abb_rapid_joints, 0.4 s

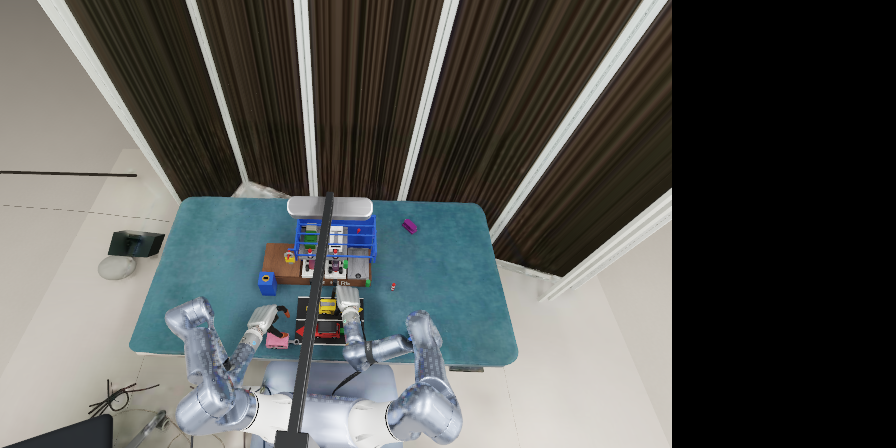R joints 64 -114 20 -89 -17 81 -43, 389 -1 40, -1 70 -71, 100 3 1, 40, tips -23 94 112, -39 127 134, -34 77 77, -48 82 64, -65 80 58. L joints -58 -92 23 -124 35 104 6, 294 155 77, 0 -68 -74, 100 4 -4, 57, tips -4 90 127, 11 135 149, 13 82 72, 32 78 72, 49 80 66. Camera -93 -35 1273, 56 3 -82, 5 -100 0
T_ROB_R: MoveAbsJ [63.7,-114.2,20.4,-89.1,-17.2,81.4,-43.3], vmax, fine, tool0;
T_ROB_R: g_MoveTo 40.4;
T_ROB_R: Set_thumb [-23.0,94.0,111.7];
T_ROB_R: Set_index [-39.3,127.3,133.7];
T_ROB_R: Set_middle [-34.3,77.5,77.0];
T_ROB_R: Set_ring [-47.6,81.6,64.5];
T_ROB_R: Set_little [-65.2,80.3,58.1];
T_ROB_L: MoveAbsJ [-57.7,-91.9,22.8,-123.7,35.1,103.8,5.6], vmax, fine, tool0;
T_ROB_L: g_MoveTo 57.4;
T_ROB_L: Set_thumb [-4.0,89.7,126.6];
T_ROB_L: Set_index [11.2,135.4,148.6];
T_ROB_L: Set_middle [13.1,81.7,71.5];
T_ROB_L: Set_ring [32.4,78.5,72.2];
T_ROB_L: Set_little [49.3,80.1,65.6];

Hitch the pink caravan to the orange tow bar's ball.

T_ROB_R: g_MoveTo 25.1;
T_ROB_R: Set_thumb [-23.1,93.9,112.0];
T_ROB_R: Set_index [-39.3,126.9,133.7];
T_ROB_L: MoveAbsJ [-49.2,-89.8,33.2,-119.7,48.4,105.8,-0.8], vmax, fine, tool0;
T_ROB_L: g_MoveTo 65.5;
T_ROB_L: Set_thumb [-4.1,90.5,125.8];
T_ROB_L: Set_index [11.2,135.2,148.6];
